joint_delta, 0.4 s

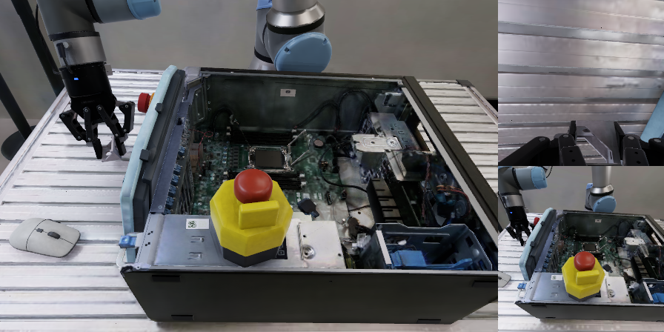R joints 10 -78 130 -137 -63 -84, 359 320 38, -17 42 -89, -99 -8 15, 42. Camera 111 772 480, -5 -69 -73, -100 3 5

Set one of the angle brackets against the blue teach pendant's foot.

R392553567471672231460
